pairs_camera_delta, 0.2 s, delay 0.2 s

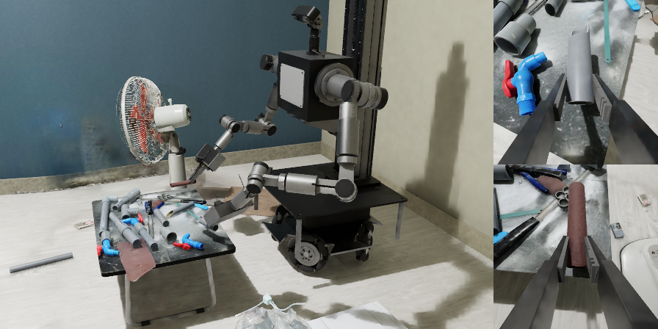R -249 70 2093, -64 77 -4, -43 -31 85, 16. L -125 220 1682, -48 48 73, 73 -23 64, 26. Base. Camera 845, 0 -94 -34

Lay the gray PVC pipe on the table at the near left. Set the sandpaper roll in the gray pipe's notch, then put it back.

R: position x=-1 y=+5 z=+13 rotation rx=+0.0 ry=+0.0 rz=+0.4 grip=-16 | L: position x=+4 y=+11 z=-6 rotation rx=+0.0 ry=+0.1 rz=+0.0 grip=-26 | base forward=+0 left=+0 turn_left=+0.0
